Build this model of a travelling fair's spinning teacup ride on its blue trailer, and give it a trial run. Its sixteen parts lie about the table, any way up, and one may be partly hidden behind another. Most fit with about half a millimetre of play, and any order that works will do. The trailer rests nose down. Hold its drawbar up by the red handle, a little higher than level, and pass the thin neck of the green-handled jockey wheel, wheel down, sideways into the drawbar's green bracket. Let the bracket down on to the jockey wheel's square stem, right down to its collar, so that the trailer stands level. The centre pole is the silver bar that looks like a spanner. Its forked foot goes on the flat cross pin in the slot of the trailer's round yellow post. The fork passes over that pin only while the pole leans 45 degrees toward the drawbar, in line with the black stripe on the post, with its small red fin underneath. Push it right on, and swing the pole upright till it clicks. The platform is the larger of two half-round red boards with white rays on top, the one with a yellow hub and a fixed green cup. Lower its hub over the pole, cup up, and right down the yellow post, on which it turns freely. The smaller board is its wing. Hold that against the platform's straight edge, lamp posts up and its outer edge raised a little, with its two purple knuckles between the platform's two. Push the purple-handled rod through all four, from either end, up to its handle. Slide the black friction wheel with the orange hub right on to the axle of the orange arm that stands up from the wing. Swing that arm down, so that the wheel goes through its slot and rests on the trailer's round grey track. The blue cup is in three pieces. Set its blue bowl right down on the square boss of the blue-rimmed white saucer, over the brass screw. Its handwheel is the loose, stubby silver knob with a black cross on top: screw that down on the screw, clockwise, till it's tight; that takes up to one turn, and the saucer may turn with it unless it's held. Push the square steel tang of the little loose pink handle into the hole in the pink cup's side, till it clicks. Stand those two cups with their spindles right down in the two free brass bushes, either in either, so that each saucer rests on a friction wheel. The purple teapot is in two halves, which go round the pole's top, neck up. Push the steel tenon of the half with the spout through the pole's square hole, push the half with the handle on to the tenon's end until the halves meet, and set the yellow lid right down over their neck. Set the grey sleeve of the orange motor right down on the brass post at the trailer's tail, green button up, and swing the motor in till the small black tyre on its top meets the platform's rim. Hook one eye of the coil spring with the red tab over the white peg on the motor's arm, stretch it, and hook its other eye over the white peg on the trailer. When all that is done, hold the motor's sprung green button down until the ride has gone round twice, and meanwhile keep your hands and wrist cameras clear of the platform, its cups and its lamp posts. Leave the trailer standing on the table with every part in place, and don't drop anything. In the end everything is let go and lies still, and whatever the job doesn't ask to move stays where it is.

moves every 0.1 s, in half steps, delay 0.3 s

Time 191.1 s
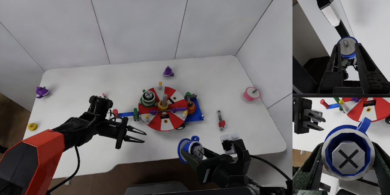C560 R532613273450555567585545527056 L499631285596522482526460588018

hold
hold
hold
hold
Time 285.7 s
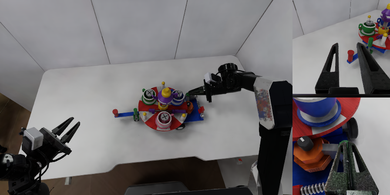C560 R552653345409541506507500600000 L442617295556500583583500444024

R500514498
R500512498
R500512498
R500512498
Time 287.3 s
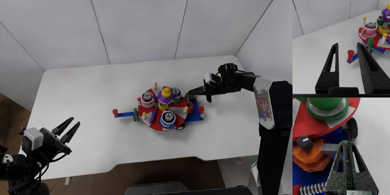C560 R551653346409541506507499600000 L442617295556500583583500444024

R500512498
R500512498
R500512498
R500512498
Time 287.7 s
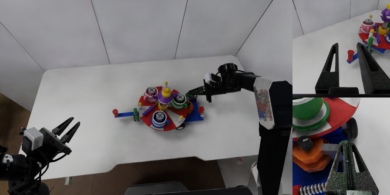C560 R551653346409541506507499600000 L442617295556500583583500444024

R502512498
R502512496
R500512496
R500512498
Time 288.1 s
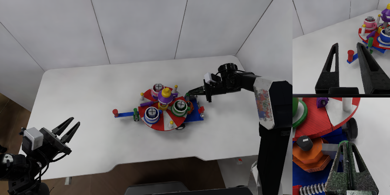C560 R551653346409541506507499600000 L442617295556500583583500444024

R502512498
R502512496
R500512498
R502512498
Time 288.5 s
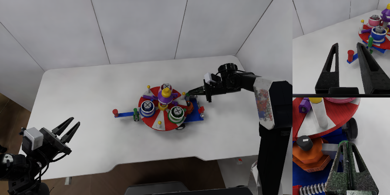C560 R551653346409541506506499600000 L442617295556500583583500444024

R502512498
R500512498
R500512496
R502512498
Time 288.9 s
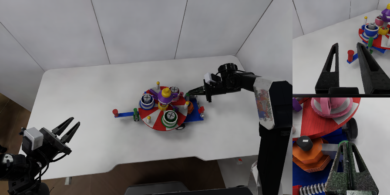C560 R551653346409541506506499600000 L442617295556500583583500444024

R502512498
R502512498
R502512498
R502512498
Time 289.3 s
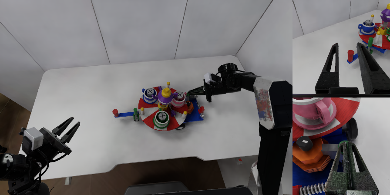C560 R551653346409541506506499600000 L442617295556500583583500444024

R502512496
R500512498
R502512498
R502512498
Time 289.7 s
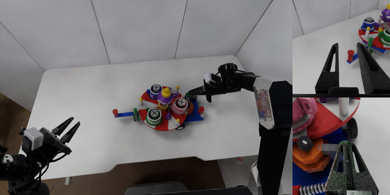C560 R551653346409541506506499600000 L442617295556500583583500444024

R502512498
R500512496
R500512498
R502512498
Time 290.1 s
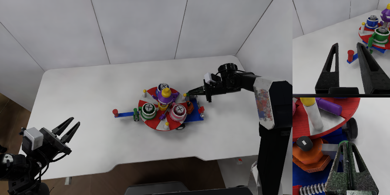C560 R551653346409541506506499600000 L442617295556500583583500444024

R502512498
R502512498
R500512498
R502512496
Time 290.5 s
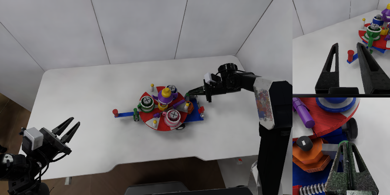C560 R551653346409541506506499600000 L442617295556500583583500444024

R502512498
R502512498
R502512498
R502512498
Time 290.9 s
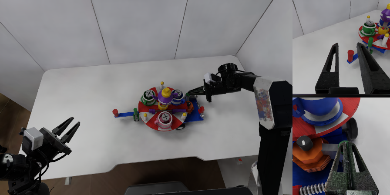C560 R551653346409541506506499600000 L442617295556500583583500444024

R502512498
R502512498
R502512498
R502512498
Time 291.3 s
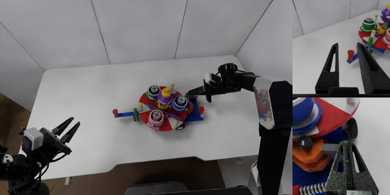C560 R551653346409541506506499600000 L442617295556500583583500444024

R502512498
R500512498
R500512498
R502512498
R502512498
R502512498
R502512498
R502512498
R502512498
R500512498
R502512498
R502512498
R502512498
R500512498
R502512498
R502512498
R502512498
R502512498
R502512498
R502512498
R502512498
R502512498
R502512498
R502512498
R500512498
R502512498
R502512498
R502512498
R502512498
R502512498
R502512498
R502512498
R502512498
R500512498
R502512498
R502512498
R502512498
R502512498
R502512498
R502512498
R502512498
R500512498
R502512498
R502512498
R502512498
R502512498
R502512498
R500512498
R502512498
R502512498
R502512498
R500512498
R500512498
R502512498
R502512498
R502512498
R502512498
R502512498
R504502498
R506492501498502498500
R504476500
R502458500
R500450500
R498450502
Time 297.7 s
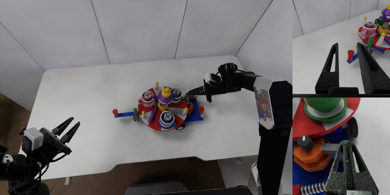C560 R552653345409542506507500600000 L442617295556500583583500444024

R498458504
R500466504
R500476502
R500480502
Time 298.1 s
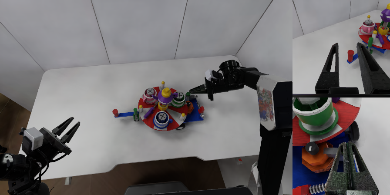C560 R552648345410543505507503600000 L442617295556500583583500444024

R500482500
R500482500
R500486500
R500492502
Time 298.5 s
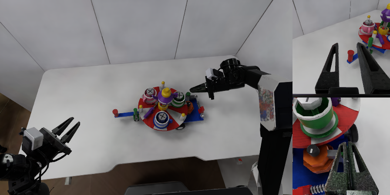C560 R552646345410543505507502600000 L442617295556500583583500444024

R500496502
hold
hold
hold
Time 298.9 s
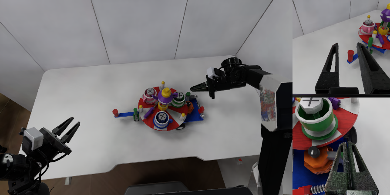C560 R552644345410543506507501600000 L442617295556500583583500444024

R505496493500504502540
R512490487502510504540
R524476470505518509540
R531466457507522513520
R536462446508526515507
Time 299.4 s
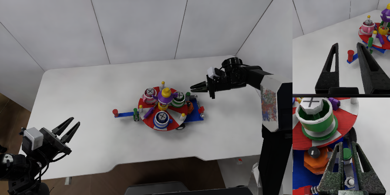C560 R552644345409542508509500600019 L442617295556500583583500444024

R539464442508526515500
R539464438508528515500
R541462438508528515500
R544458437510530515500
